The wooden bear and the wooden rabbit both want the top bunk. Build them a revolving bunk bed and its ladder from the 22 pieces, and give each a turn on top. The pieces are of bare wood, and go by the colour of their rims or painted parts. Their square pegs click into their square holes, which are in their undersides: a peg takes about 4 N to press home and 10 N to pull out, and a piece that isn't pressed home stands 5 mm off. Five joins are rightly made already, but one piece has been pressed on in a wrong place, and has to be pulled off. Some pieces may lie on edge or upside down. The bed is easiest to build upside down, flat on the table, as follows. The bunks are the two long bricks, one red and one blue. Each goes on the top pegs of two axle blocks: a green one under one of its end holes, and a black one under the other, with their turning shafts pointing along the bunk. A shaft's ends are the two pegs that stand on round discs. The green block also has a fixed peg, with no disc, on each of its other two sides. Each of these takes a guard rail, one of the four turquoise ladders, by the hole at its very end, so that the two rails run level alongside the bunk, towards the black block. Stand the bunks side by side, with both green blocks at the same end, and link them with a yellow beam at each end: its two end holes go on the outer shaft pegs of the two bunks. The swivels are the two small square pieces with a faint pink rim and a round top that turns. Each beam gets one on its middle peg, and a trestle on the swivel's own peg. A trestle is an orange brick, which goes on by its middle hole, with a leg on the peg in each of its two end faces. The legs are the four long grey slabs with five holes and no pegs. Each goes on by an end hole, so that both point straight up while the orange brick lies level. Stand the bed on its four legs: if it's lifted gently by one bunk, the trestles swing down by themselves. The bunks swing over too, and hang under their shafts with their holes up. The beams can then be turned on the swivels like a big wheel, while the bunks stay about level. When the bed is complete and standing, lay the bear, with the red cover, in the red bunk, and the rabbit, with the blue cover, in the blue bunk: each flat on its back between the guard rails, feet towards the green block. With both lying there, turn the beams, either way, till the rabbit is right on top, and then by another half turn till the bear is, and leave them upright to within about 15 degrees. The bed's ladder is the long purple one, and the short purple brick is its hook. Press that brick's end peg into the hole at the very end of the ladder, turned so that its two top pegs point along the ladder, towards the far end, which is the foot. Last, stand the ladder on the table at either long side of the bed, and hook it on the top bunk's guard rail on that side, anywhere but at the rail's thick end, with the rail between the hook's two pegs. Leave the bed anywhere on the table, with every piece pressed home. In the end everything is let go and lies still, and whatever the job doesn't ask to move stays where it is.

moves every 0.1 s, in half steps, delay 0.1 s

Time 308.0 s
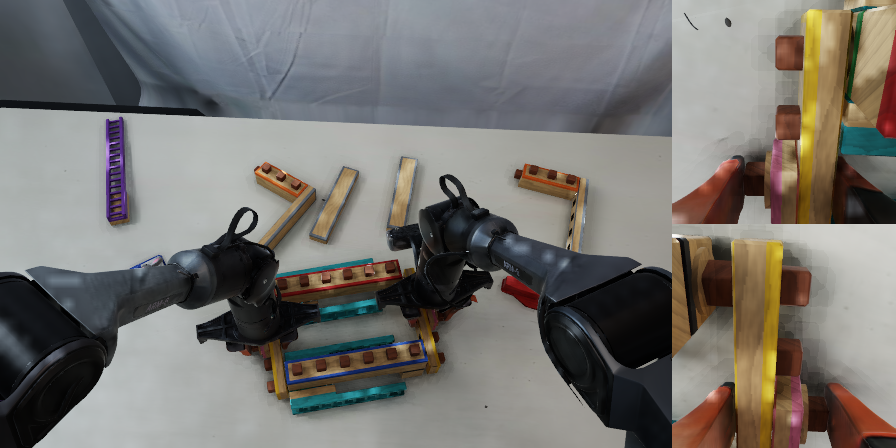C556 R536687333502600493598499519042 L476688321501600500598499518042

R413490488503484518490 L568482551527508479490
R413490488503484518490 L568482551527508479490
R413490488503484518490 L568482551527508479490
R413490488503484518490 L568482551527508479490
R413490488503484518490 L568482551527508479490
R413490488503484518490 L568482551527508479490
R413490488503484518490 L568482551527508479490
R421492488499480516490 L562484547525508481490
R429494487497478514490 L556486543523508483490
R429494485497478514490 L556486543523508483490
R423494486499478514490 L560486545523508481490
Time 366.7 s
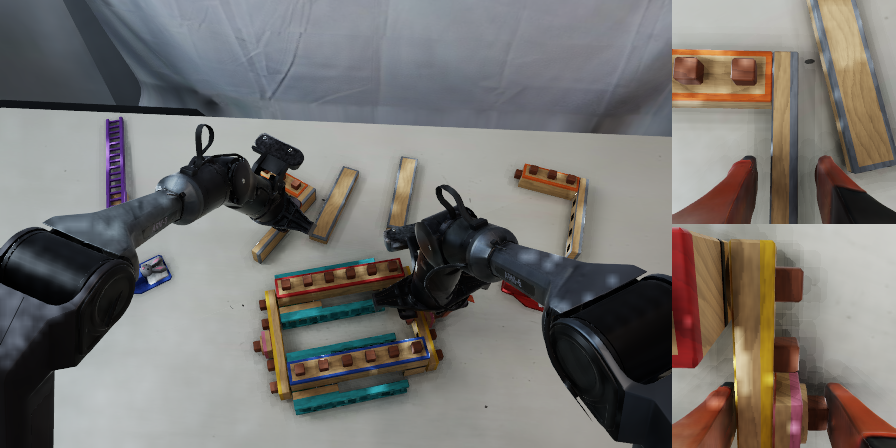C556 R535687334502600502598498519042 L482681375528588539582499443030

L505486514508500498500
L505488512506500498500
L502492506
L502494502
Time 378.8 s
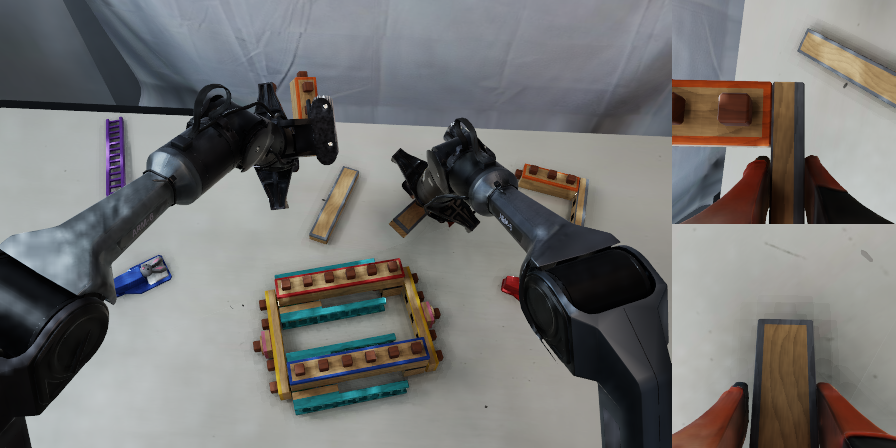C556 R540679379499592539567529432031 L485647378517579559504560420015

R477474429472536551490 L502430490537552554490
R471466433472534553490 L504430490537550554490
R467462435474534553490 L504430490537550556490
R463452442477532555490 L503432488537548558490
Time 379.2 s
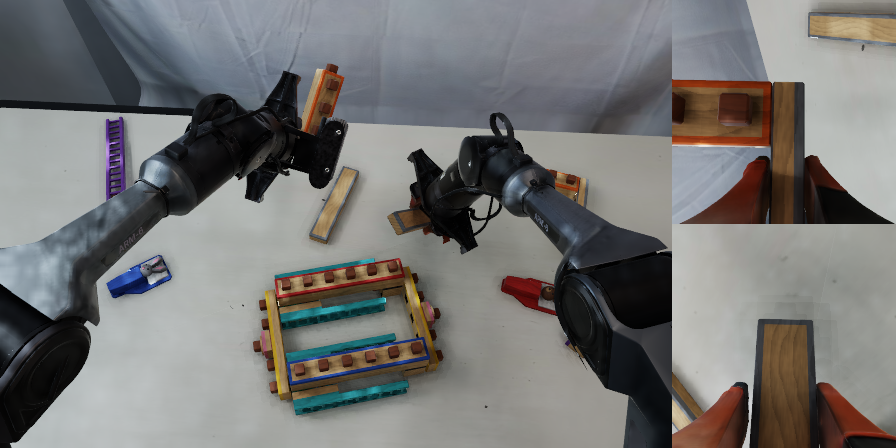C556 R537674368479594528541534416031 L485637377514572568463567436015

R461446446477532557490 L503432488537548558490
R460438452479532557490 L503434488537546558490
R458434458479532559490 L501436488537544560490
R460426464481530559490 L503440486537542562490
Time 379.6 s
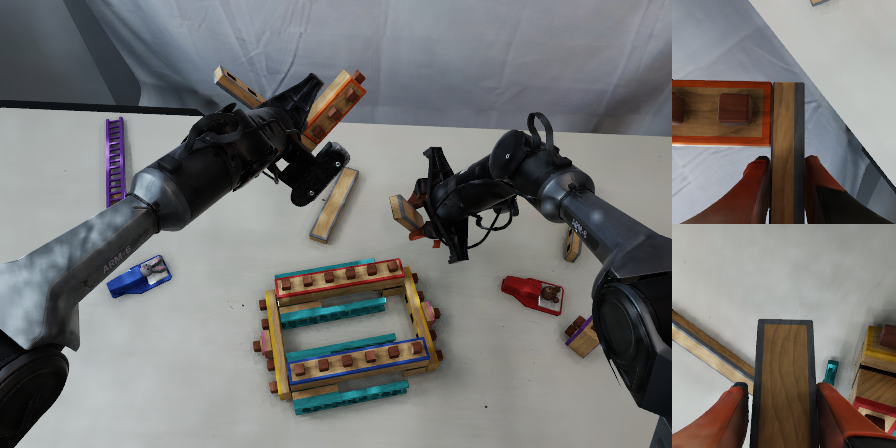C556 R530663360453585524509532406031 L485628375512562577425556466015

R460420468483530561490 L503442486535542562490
R465414474485530561490 L505448486535540562490
R469410479487528559490 L505450486535540564490
R475416485490524553490 L507460484535538562490
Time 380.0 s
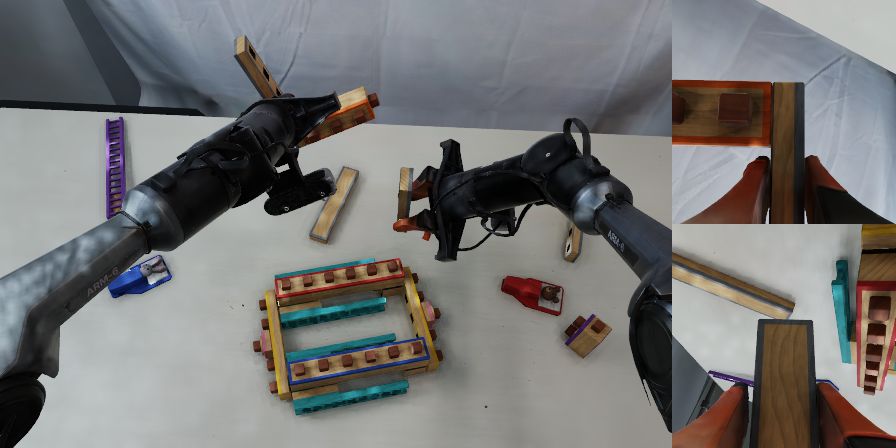C556 R526652357434570528485524404031 L486622373511554584406534491015

R479424489492520546490 L507468484535538562490
R484438491494516538490 L509480484531534559490
R488446493493514532490 L511490483529532555490
R484460497495508522490 L511504485524528549490
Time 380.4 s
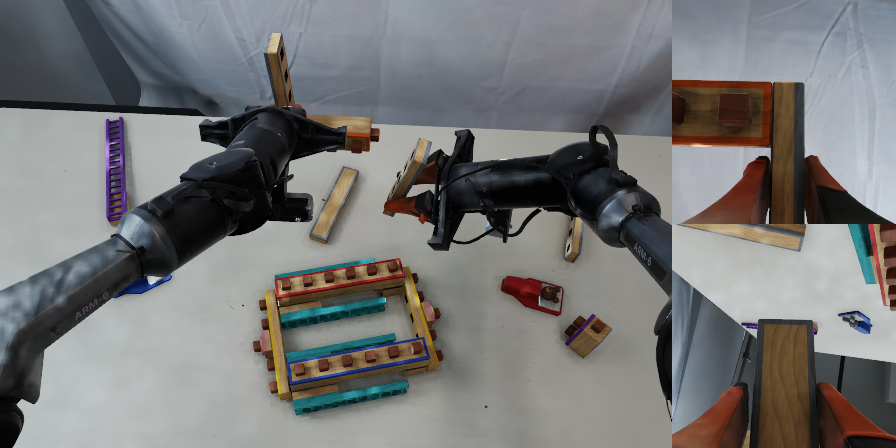C556 R523641356423554535468515406031 L487620371513544589401501514015

R480470499497506516490 L513514485520526543490
R476480499496502510490 L511522485516522533490
R474482501498500508490 L509528486511520528490
R480486501 L508512490509512516490
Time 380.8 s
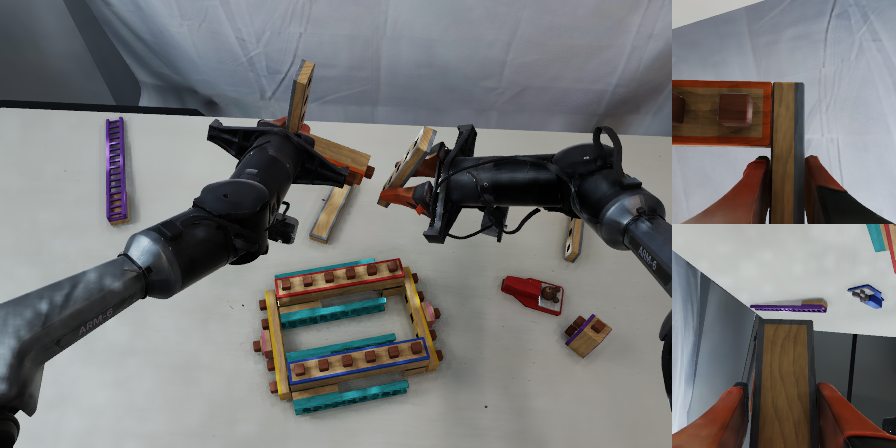C556 R521637356421549537464512407031 L489625368517541590407477528015

R486490503 L504498496506506508490
R492494502 L502486500506502502490
R494494502 L500486500
R494494504 L498486500
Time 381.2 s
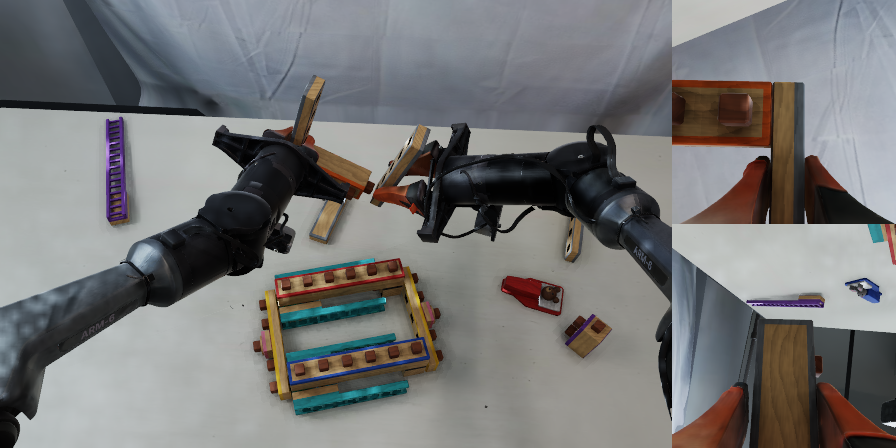C556 R519636356420548536465512407031 L490627367520541589409473533015

R494494502 L496486500
R496496502 L496488500
L498490500
L498494500
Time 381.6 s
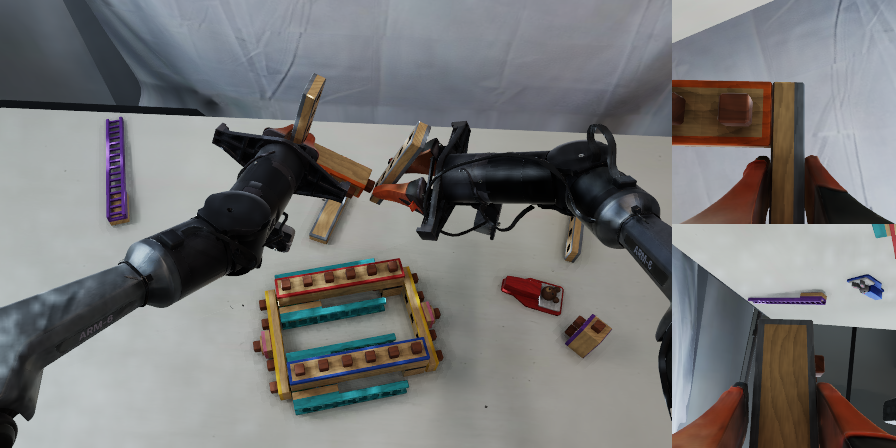C556 R519635356420547537464511407031 L490626367520539590410472533015

L496498500
L496498502
hold
hold
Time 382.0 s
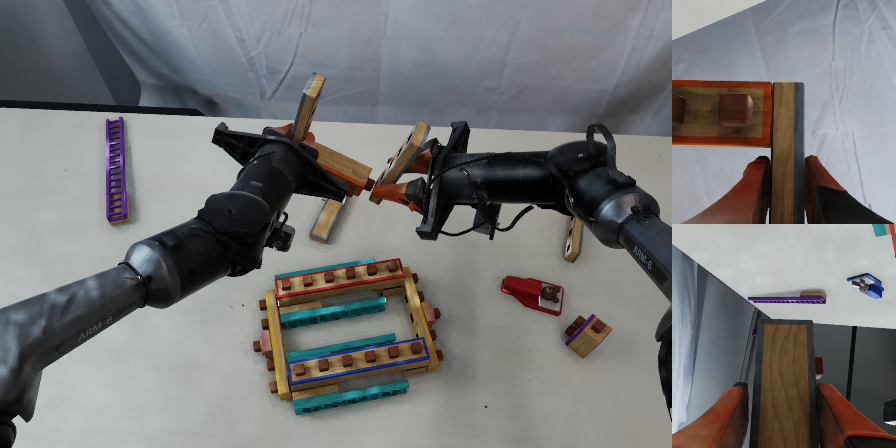C556 R519635356420547537464511407031 L490626367520539590410472532015

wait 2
R498502500498502498490
hold
R498502500
hold
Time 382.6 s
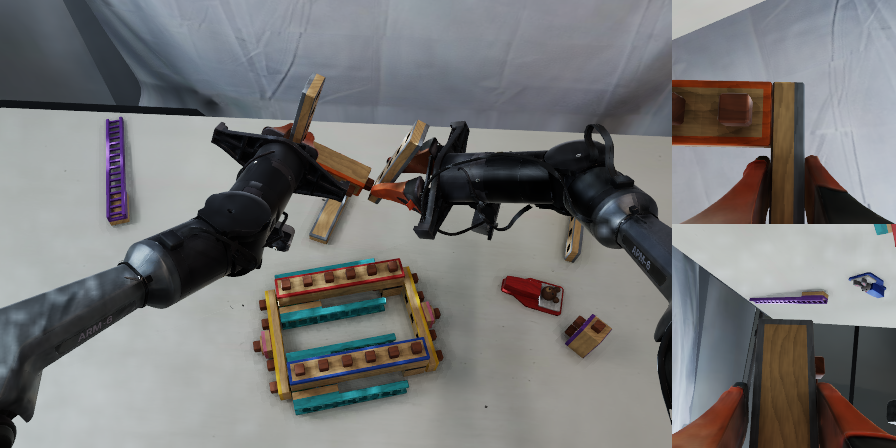C556 R518635357420547537463510408031 L490626367520539590410472532015

R498500500
hold
hold
hold
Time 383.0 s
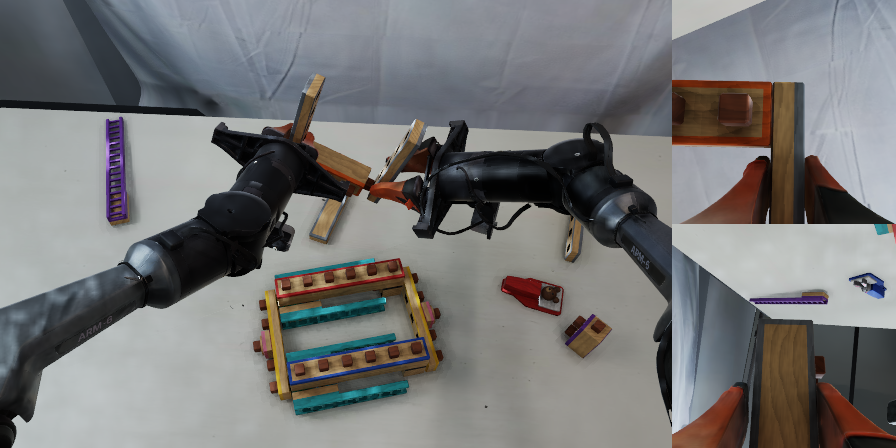C556 R518635357420548537463510408031 L490626367520539590410472532015

R498502500
R496500500
R494500500
R494500502
R496500502
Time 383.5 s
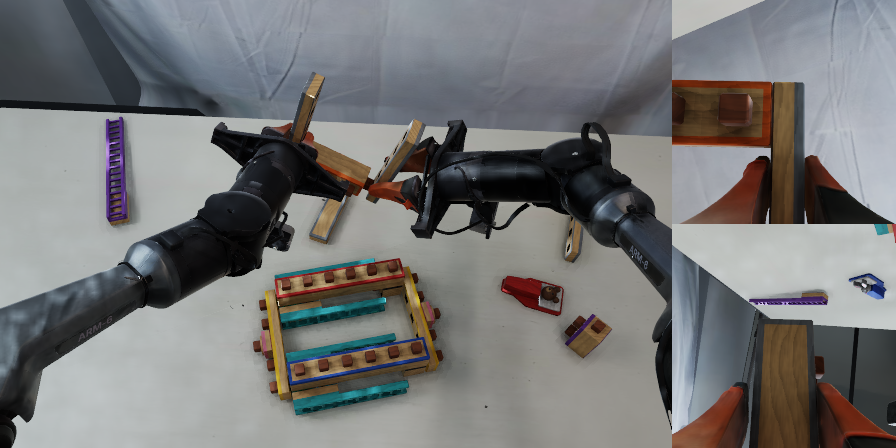C556 R518635357421548537463511408031 L490626367519539590410471532015

hold
hold
hold
R494498502 L504500498
R488494505 L504500498
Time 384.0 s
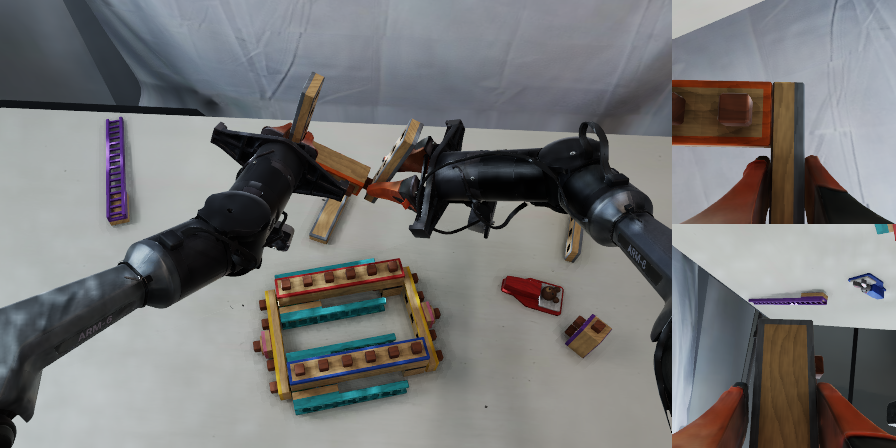C556 R517635357420548537464511407031 L490626367519539590410471532015

R486492503 L520504493498506498490
R486490503500500502490 L533508486496512496490
R482486501502498506490 L551510480494520492490
R478484501502496508490 L567512471492524490490
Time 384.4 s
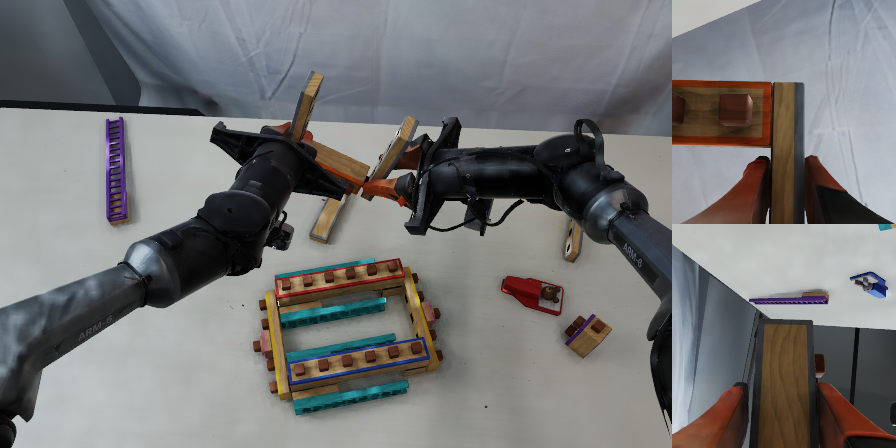C556 R516634357421548537463510408031 L489625368519539590409471531015

R474480499502496506490 L577514466492528490490
R472476499 L586516462491530488490
R476478497502498506490 L584516462491530488490
R478482497502498506490 L582516462492528490490
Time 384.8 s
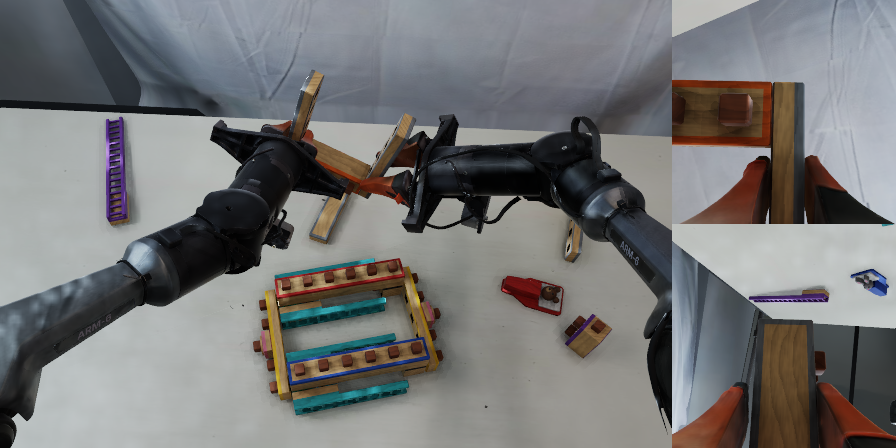C556 R515634358421548537464511408031 L490625368520538590410472532015

R476482495502496508490 L584518460490530490490
R476480495502496510490 L588518458490532490490
R476480495502496508490 L588518458490532490490
R476480495502496508490 L588518458489530488490
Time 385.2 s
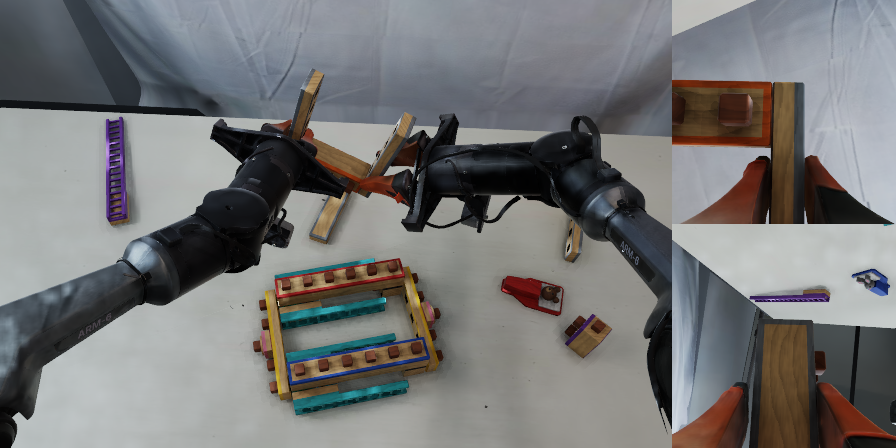C556 R515634358421548537463511408031 L490625368520538590410472532015

R490494494500498504490 L541512476494514496490
R504506496498500500490 L494504494500496502490
R504508496 L492502496500496502490
R506508496498502500490 L492502496500496502490
R504508496 L494502496
R504508494 L494502496
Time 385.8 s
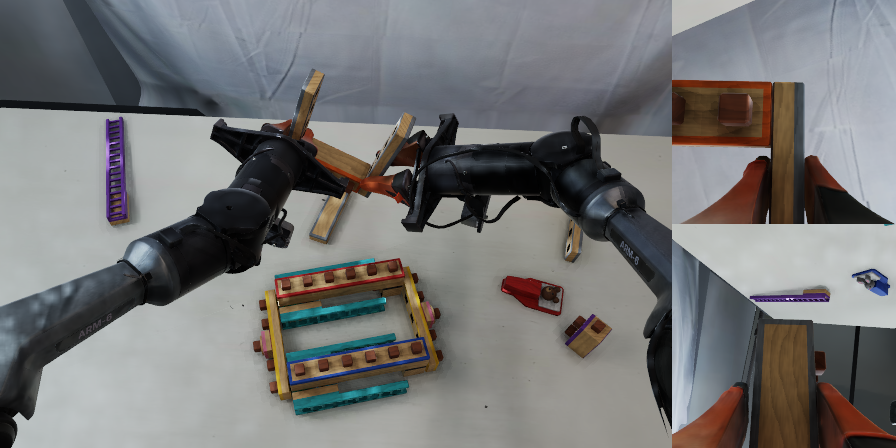C556 R515634358421548537463511408031 L490625368520538590410471532015

R502508494 L494502496
R502508494 L494502498
R502506494 L494502498
R502506494 L494502498
R502506494 L494500498
R502502496 L494498500
L494496500
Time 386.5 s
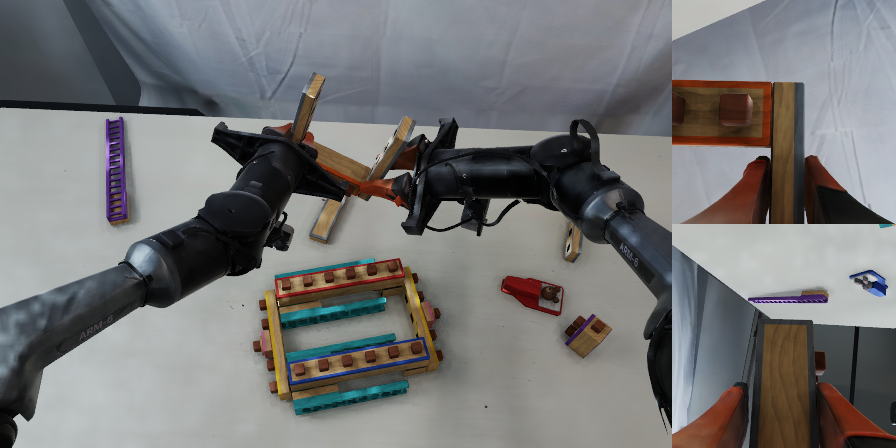C556 R515635357420548537463510408031 L490626368519539590410471532015

L494496502
L496496500
L496498500
hold
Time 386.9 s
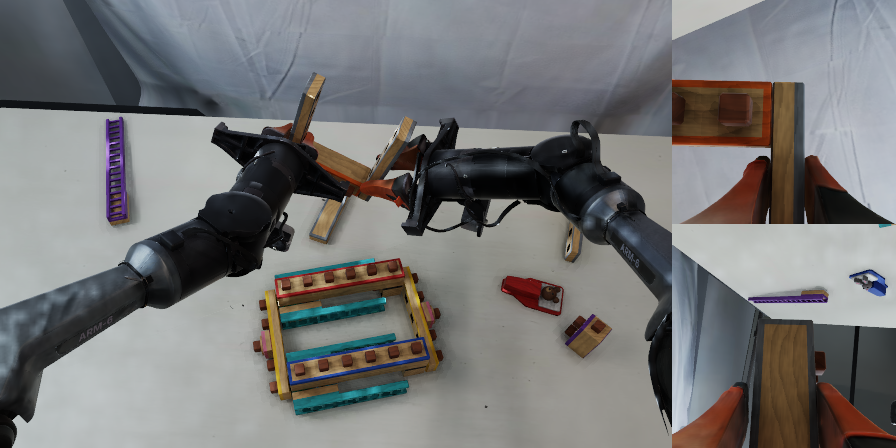C556 R515635357420548537463510408031 L490626367519539590410471532015

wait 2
L500500502
R500500502
R500500502500502500515
R500500502500502500515
R500500500500500500512
L506502498
L510502498
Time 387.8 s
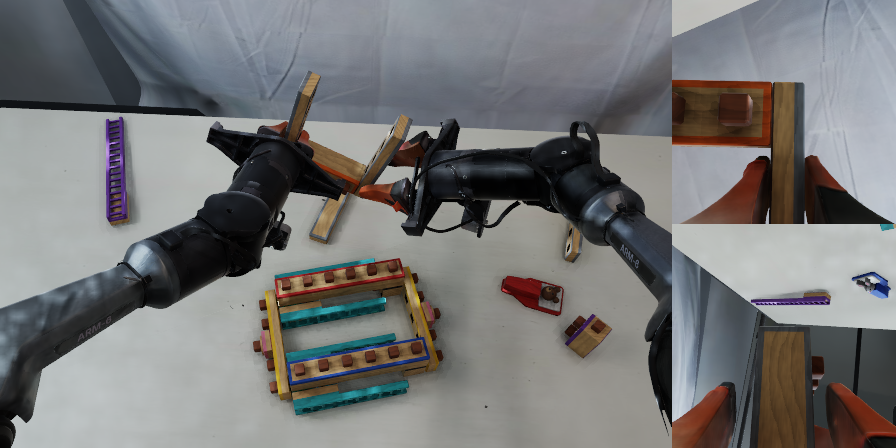C556 R515635358421548538462510408044 L488625368517538591409470529015

L510502498
L510502498
R514488491 L508502498
R529478485 L506502498
R542498454498488492500 L504502500
R547528426495478482500
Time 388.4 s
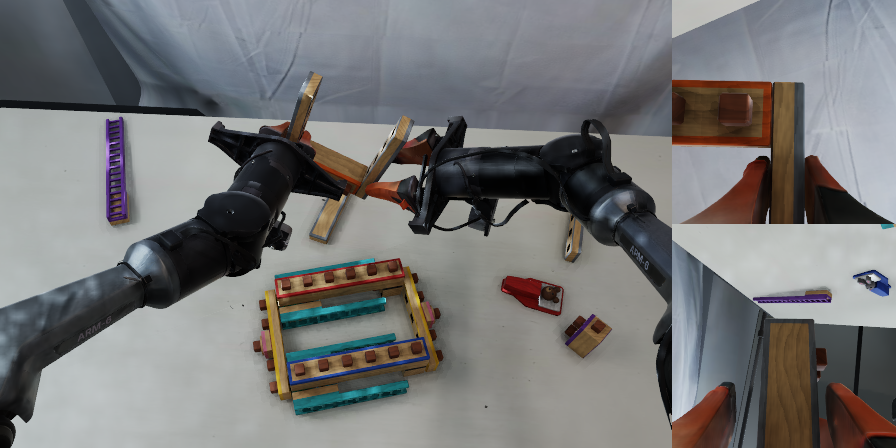C556 R519633356421548538463511408044 L489625368518538591410470531015

R535570394491464474500 L492482504495490488490
R524596379489454470500 L482462511493480474490
R520606367489448470500 L465462512486468461490
R520606365489446472500 L446474511480458451490
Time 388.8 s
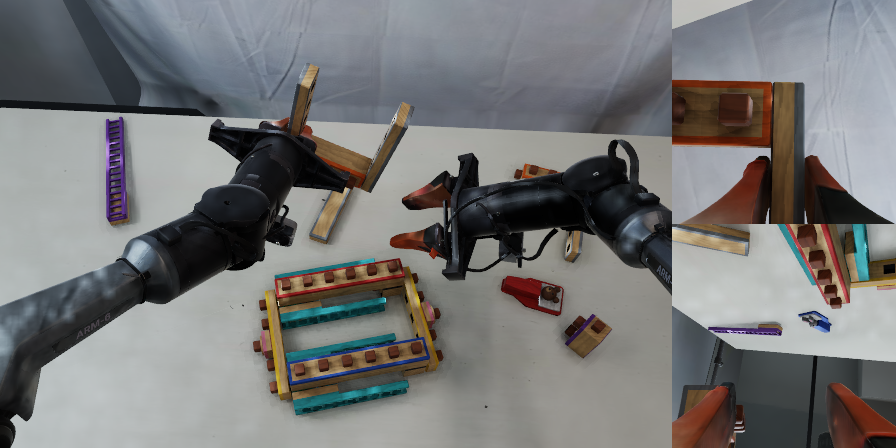C556 R525646338423562517484508402044 L488622369517540590405482525015

R522598373489448478500 L436496507473452445490
R520594381489450482500 L436512503469450443490
R516584409491462488500 L440526497467450441490
R511580433492472494500 L444532493469450441490
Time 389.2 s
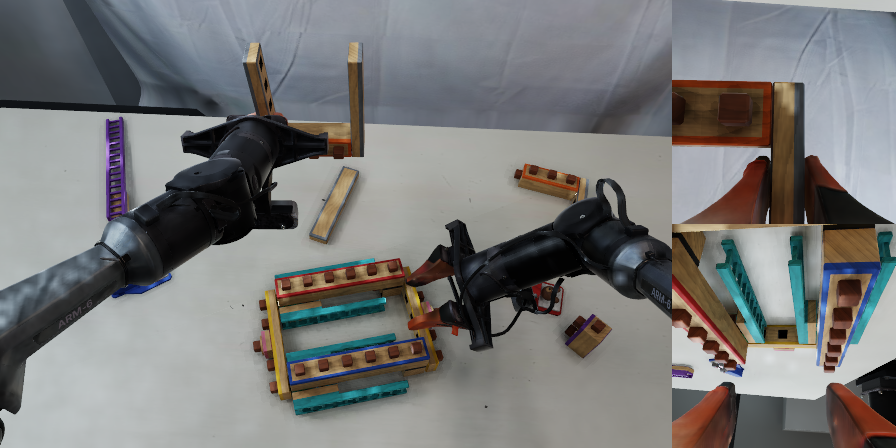C556 R528659321429570497508504400044 L479622370507548587400509503015

R502570462492482498500 L447538486469450441490
R499564480496490498500 L451540484469448441490
R492550490 L455544480469448441490
R486540493 L457546476469446443490
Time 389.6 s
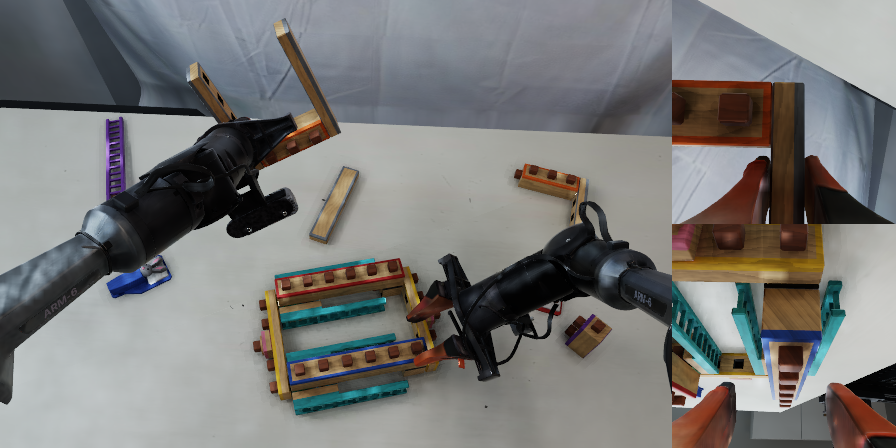C556 R529669315430571488517500401044 L470629368499561579411536471015

R486526495 L461548474469446443490
R492516496 L463552470469444445490
R496512496 L464556466469444445490
R496510496 L468556463470442447490
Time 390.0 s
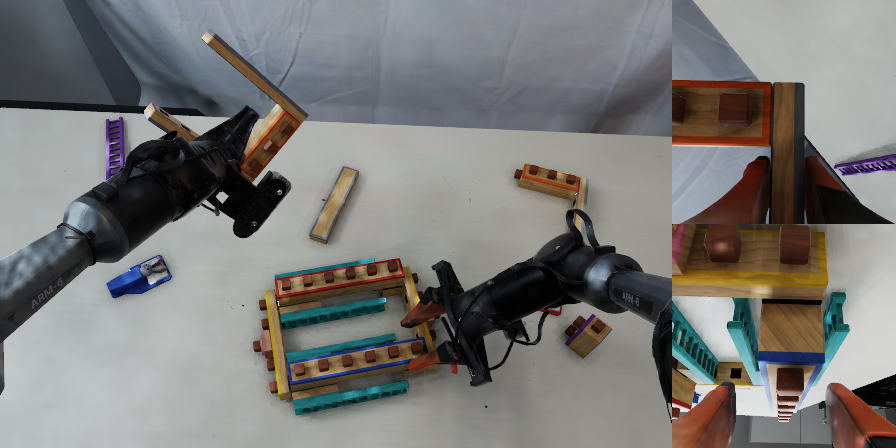C556 R528671315431571488517501402044 L462637363497575566442553438015

R498510496 L472552461470442449490
R498510496 L476550459470442449490
R498508496 L478548459470440451490
R498506498 L482548457470438451490
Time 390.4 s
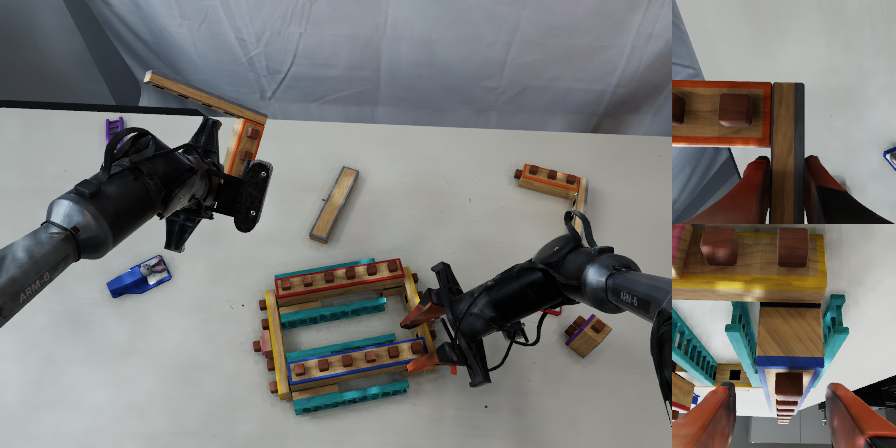C556 R527672315431571488517500402044 L458644358498584555476553418015

L486546457470438453490
L488544455470438453490
L490542454470438455490
L494540454468436457490
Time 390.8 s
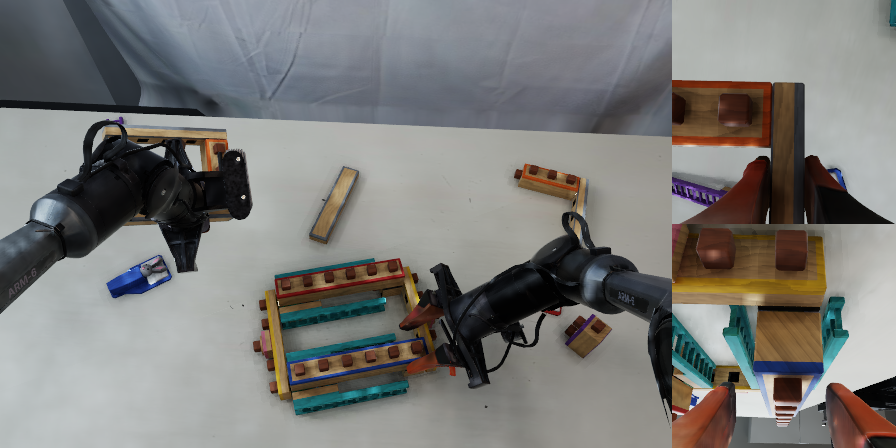C556 R527673314431571488518500402044 L454652351503592539523538410015

L496536454468436459490
L498534454468434459490
L502532454468434459490
L504530456466434462490
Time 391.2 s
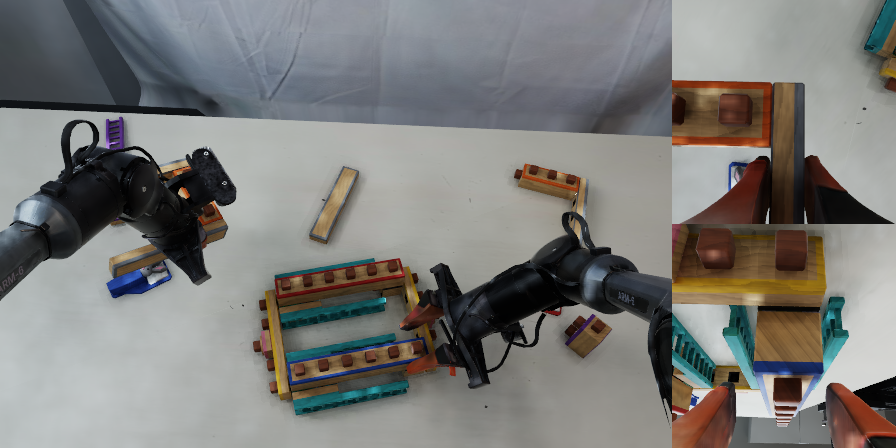C556 R527673314431571488518500402044 L453657344510596527560515422015

L508526458466434462490
L508524458466434464490
L510522457464434464490
L512520457462436464490
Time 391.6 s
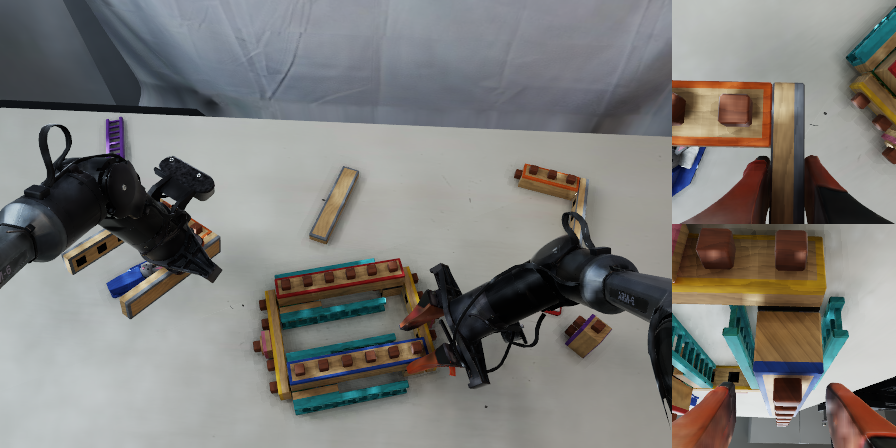C556 R527673314431571487518500402044 L453661339520596517586491449015

L516518459462436464490
L518516461462436466490
L518512463460434466490
L520510465458436466490
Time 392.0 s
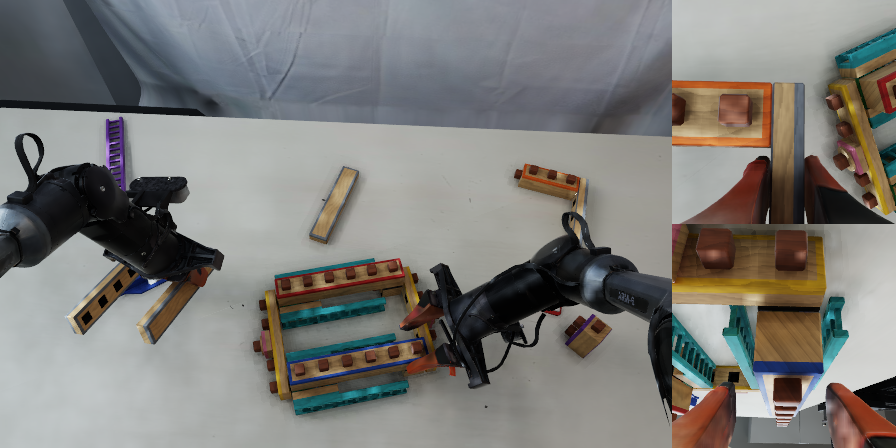C556 R527673314431571487518500402044 L454662334531595510594471482015

L522508467456436466490
L523506469456436464490
L525506473454436464490
L525506475454438464490
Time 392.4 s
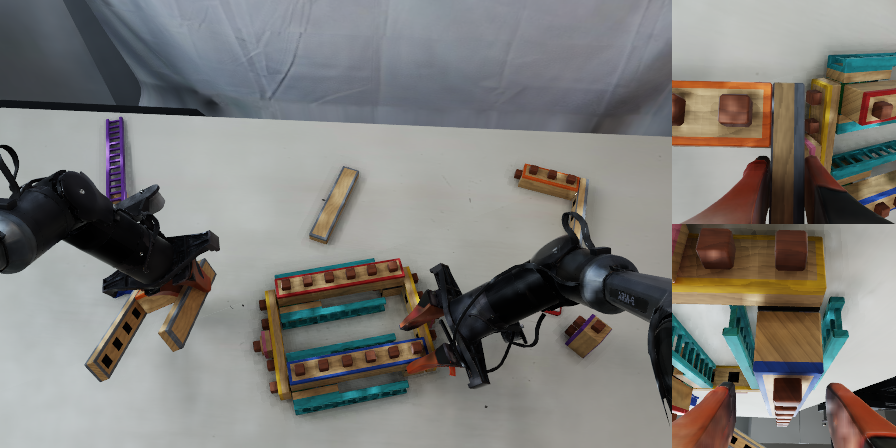C556 R527673314431571487518500402044 L456662331544590505587456523015

L525502479452440464490
L525500481452440464490
L525498485450440462490
L525498487450440462490
